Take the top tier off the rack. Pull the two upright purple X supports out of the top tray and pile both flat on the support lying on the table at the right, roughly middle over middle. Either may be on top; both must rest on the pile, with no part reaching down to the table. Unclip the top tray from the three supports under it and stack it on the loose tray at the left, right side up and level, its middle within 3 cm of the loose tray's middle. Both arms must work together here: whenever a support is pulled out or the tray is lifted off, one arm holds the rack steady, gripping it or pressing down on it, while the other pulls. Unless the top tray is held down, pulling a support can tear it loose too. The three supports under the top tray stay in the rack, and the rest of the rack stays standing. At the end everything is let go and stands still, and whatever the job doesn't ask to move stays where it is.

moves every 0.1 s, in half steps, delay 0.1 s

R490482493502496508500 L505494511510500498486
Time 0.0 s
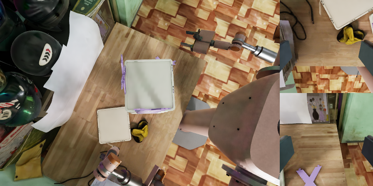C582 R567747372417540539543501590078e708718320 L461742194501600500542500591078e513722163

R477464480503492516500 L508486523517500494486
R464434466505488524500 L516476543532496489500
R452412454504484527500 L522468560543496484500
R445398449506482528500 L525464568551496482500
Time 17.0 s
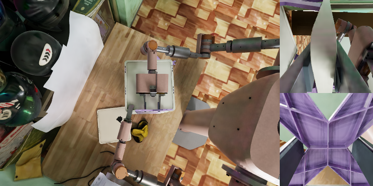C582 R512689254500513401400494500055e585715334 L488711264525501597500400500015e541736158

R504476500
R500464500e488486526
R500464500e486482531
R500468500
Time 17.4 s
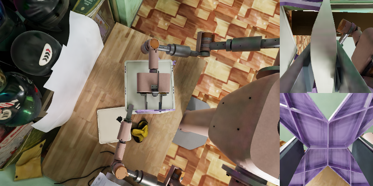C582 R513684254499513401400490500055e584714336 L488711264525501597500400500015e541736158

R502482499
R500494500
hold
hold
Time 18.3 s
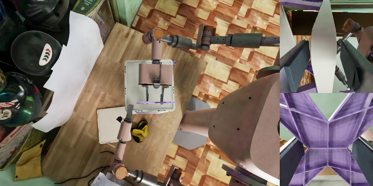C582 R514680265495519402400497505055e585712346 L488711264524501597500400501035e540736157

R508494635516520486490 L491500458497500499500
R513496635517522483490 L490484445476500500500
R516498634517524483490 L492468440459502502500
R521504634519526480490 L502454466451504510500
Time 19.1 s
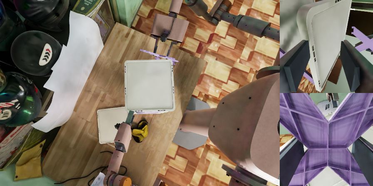C582 R522682319473547416411521540055e599705380 L490701253526547584501413549035e512721147

R540522627521534470490 L527470510447504518500e400406574
R541540620523536469490 L534480511448502520500e419408587
R542554613524536467490 L539486513448500522500
R541582591523536465490 L544494510449498524500
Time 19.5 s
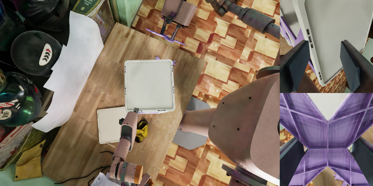C582 R529687341468563430427530561055e606701389 L495697254521575563508435575035e494705159

R538602573523536465490e548518513 L546496509452494525500
R533620546522532467490e544532495 L549496510453492527500
R527628525520528471490 L549496510453490527500
R525632510518526472490 L548498508457486527500
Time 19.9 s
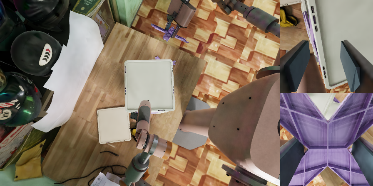C582 R537709357471583452457534584055e617704393 L505697256503596528510472596035e487686182

R524634504516524473490 L546498509460484528500
R522634501517524474490 L537498507471488523500
R523636498517524474490 L527498505483490517500e536490563
R523634498517522474490 L512498501493494510500e524506533
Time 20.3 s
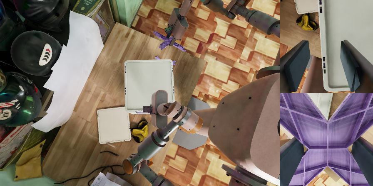C582 R541736359480593468481529594054e624711390 L513697257484599503501497600035e491676201

R523634498517522474490 L505500502
R521634497517522474490
R520634495517522474490e498536454
R517634494514520478490e497536451
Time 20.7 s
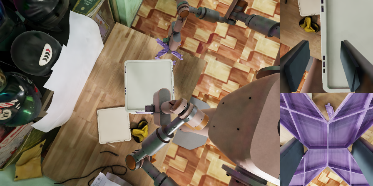C582 R545760359491598480499520598054e627717385 L514697257482598501499499600035e494676205

R515634491513518481490
R513634490511516481490
R510632489510514484490
R506632489507512488490
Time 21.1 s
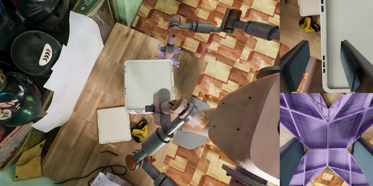C582 R547787358503599490515509598054e626723376 L514697257482598501499499600035e494676205

R502634486507508490490
R501626484505506491490
R501616484505506491490
R499590489504504494490
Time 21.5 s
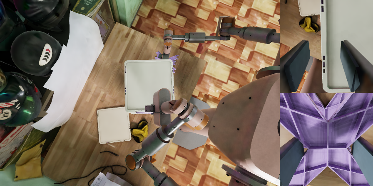C582 R548817356511599495523503597054e621727366 L514697257482598501499499600035e494676205

R498566492
R499548494502502499490e483506468
R499542494e484504470
R499540494
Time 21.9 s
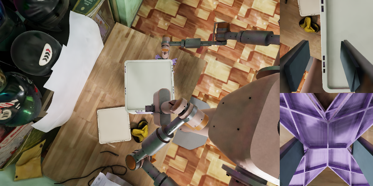C582 R548830355513599497525500597054e616728359 L514697257482598501499499600035e494676205

R501538497
R502522499
R500506500
hold
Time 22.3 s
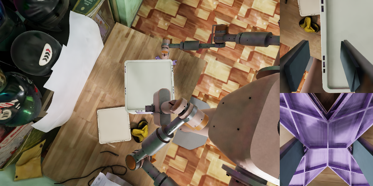C582 R548836354513599496526500597054e614729356 L514697257482598501499499600035e494676205

hold
R500500500499500498514
R500500500499500498514
R500500500500500500511
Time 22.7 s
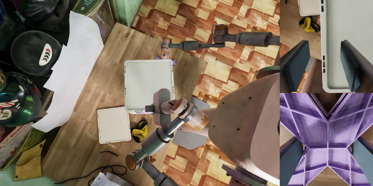C582 R548836354513599496525500597062e613728356 L514697257482598501499499600035e494676205

hold
hold
hold
R500478500501500502510
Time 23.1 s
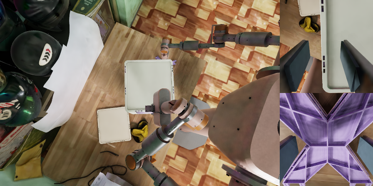C582 R548836354513599496525500597068e614728356 L514697257482598501499499600035e494676205

R500454500501498502510
R502416508510484513500
R507390519518474525500
R511384506526460536500
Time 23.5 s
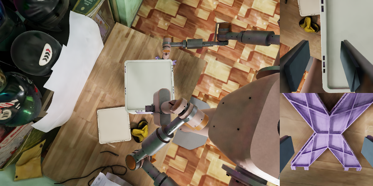C582 R547827354509600499521499598078e619729359 L514697257482598501499499600035e494676205

R516390492531454543500
R519400465532450545500
R521408450533450546500
R520412435533450546500e604496509
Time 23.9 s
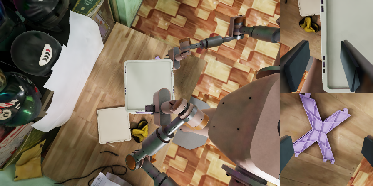C582 R549801352473594520490476597078e644729370 L514697257482598501499499600035e494676205

R522414430534450544500e597494503
R521416426533450542500
R522416424534450544500
R520418420534450544500
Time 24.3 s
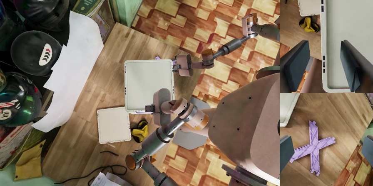C582 R551783338436573525471447580078e663728372 L514697257482598501499499600035e494676205

R520422415533448542500e595484482
R511432406533448542500e594490465
R509442396532452540500
R500454383532450540500
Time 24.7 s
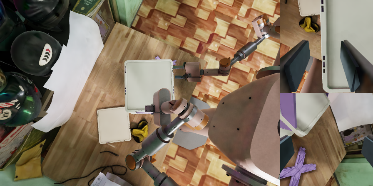C582 R554766320410543511468420551078e679725369 L514697257482598501499499600035e494676205

R495462372532450540500e531510452
R490470366533450537500e523520436
R487478365530454537500
R483480373528456536500
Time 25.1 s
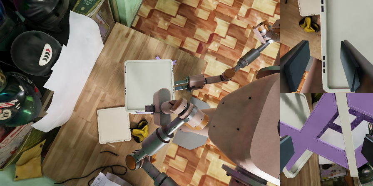C582 R553759297403519486478405524078e684726362 L514697257482598501499499600035e494676205

R483480375529456533500e443526487
R488484408520466524500e456520487
R491490438512478516500
R494496472507490510500
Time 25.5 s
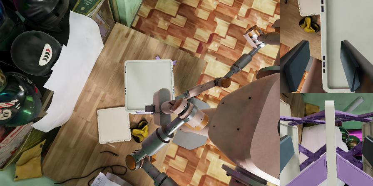C582 R549755273408502461496400504078e675731359 L514697257482598501499499600035e494676205

R498498490
Re507500492
Re509500491
hold
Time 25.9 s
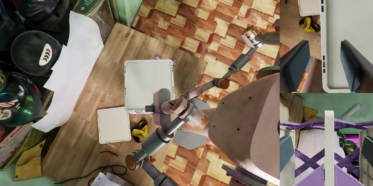C582 R549754270410500457501400500078e671732359 L514697257482598501499499600035e494676205

hold
hold
hold
R485500492500500500460 L495520498
R468500484500498500460 L487540495499498498500
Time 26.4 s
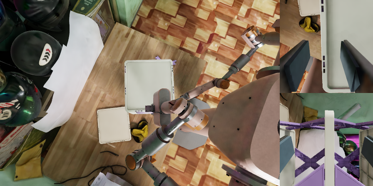C582 R548754270410500457500400500068e672732358 L514697257481598501499499600035e494677204

R454498477500498500477e490518450 L481556493
R447496476e490520441 L481562493500496500500
R450496479 L489550494e512546483
R456496481500500500500 L496534497e517540494
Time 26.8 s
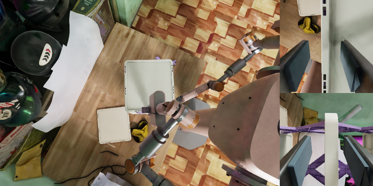C582 R541754266411500455500400500036e669735351 L511706256482598500497499600035e493682199

R475498490499498498464 L504518500500500500466
R490498498499500498464 L502504499500500500466
R498498501500500500484 L501500497497500499484
R498500501500500500486 L499502498497500499492
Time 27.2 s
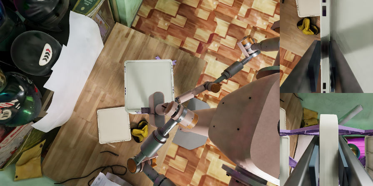C582 R535754263411500455500400500015e666737346 L510710256481598501497498600009e495686199

R500502500500500500486 L500500500500498500492
R500500500500500500486 L502500499500498500492
L503494501497498499492
L501486502493498499492
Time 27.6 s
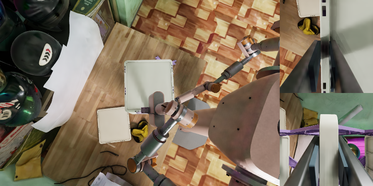C582 R535754263411500455500400500015e666737346 L510710256481598500497499600009e495686199

L501482502491498500492
L501480502491500500492
L501480502491500500492
Re509500487 L500480504491500500492
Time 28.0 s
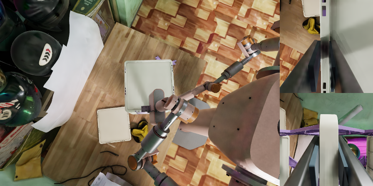C582 R535754263411500455500400500015e666737345 L510707256482598494497506600009e496683203

Re511500486 L500476504
L501472502
L501472502504500500492
L501472502506500499492
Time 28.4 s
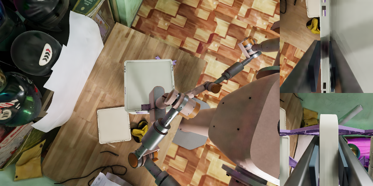C582 R535754263411500455500400500015e667737344 L510702256482598491497509600009e496679206

L500482500
L500494500
hold
hold
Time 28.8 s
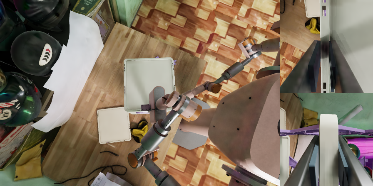C582 R535754263411500455500400500015e667737344 L510699256482598493497507600009e495678205

R500502500500500500526 L482498486503498501492
R500500500500500500526 L467498471504498500492
R500500500500500500517 L437498446507498501492
L416498425507498501492
R520498500498498501500 L404500413505494502492
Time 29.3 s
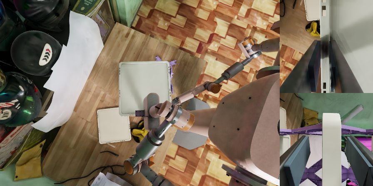C582 R535754263411501455499400500040e668737345 L502699249482598496497503600009e490679197

R539498499498494501500 L400500410504494500492
R560502501503490501500 L399498408504494500492
R567500502503488501500e531480547 L398498409504492500492
R563500502500490500500e529480539 L399500408502494499492e482506396
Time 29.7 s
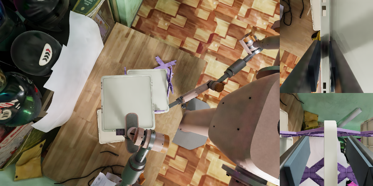C582 R543754264413500451500400500040e670735351 L482698231481598499495500600009e482681174

R554500501501492502500 L399500408502494499492e489506401
R532500498 L400506410503492501492
R511500499 L399512408503492501492
Re516500486 L406538414502494499492
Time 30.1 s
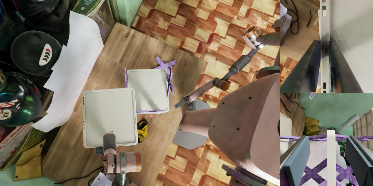C582 R552755264415500447500400500040e674732357 L462699213481598500493499600009e480681154

Re517502481 L413562419502492499492
L435594438500494500492
L454614453e536556445
L476628473e543568464
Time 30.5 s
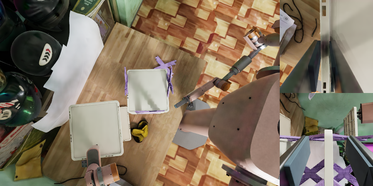C582 R552754264415500447500400500040e675732356 L445714199481598500490498599009e483686136

L491634485
L498636492497498499492
Re511500486 L500636496
Re513500485 L504636498
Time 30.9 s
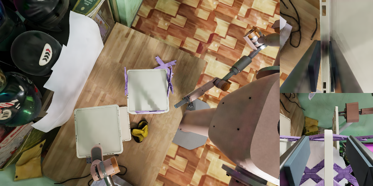C582 R552754264415500447500400501040e676732355 L443740197481598500489498599009e492698130

L504636498
L504636498e546556505
L504636498e547556511
L504636498
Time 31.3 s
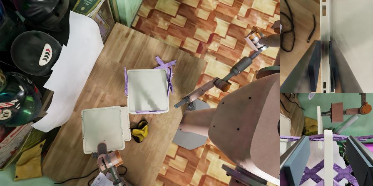C582 R552754264415500447500400500040e677732354 L443768197481598499489499599009e500708129

L504636498
L506634499
Re508500489 L510634502
Re510500489 L514634507
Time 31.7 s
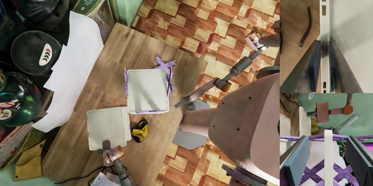C582 R552754264415500447500400500040e677732354 L443795197481598499488498599009e507716133

L520634510e536540549
L521612512e534534548
L522592514
L513562509
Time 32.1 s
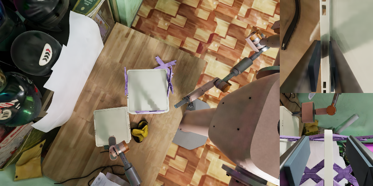C582 R552754264415500447500400500040e678732352 L447820198482598499488499599009e514723141

L508540507
L506530504
L504528505
Re508500489 L502526504
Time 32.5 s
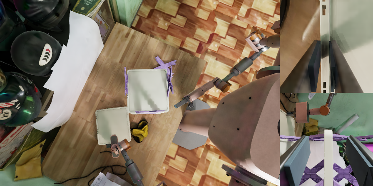C582 R552754264415500447500400500040e678732352 L448829199482598499488499599009e515724145

Re509500487 L502526504
L501516502
L501506502
hold
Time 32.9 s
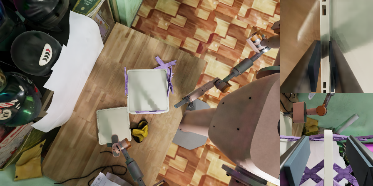C582 R552754264415500447500400500040e679732351 L449833200482598499488499599009e515725148

hold
hold
L500498500500500500514
L500500500500500500511
L500500500500500500506
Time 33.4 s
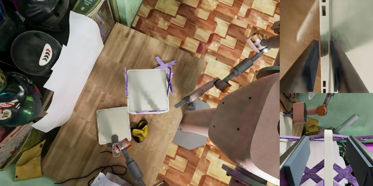C582 R552754264415500447500400500040e679732351 L449833200482598499488499599017e515725148

hold
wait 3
L500486500
L500472500
L507448497500502500521
